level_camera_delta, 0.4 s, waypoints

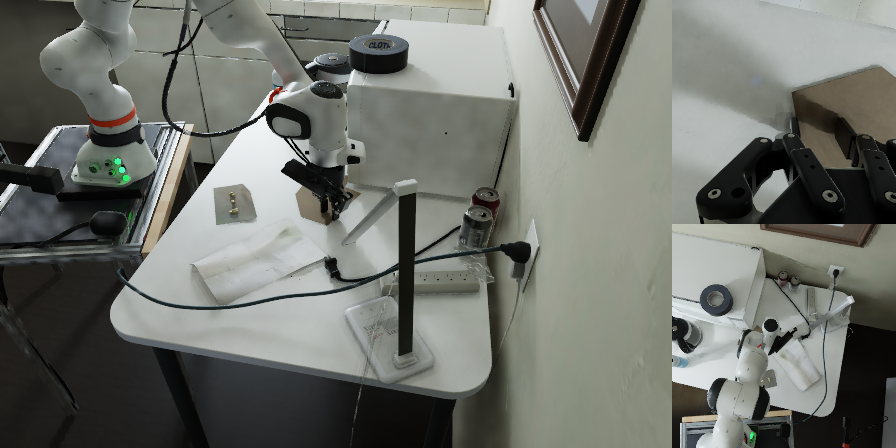R -17 782 975, -1 100 3, -70 -3 71, 40. Camera 795, 0 64 76, 100 0 0

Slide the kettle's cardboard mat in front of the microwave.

R452509532500513502499
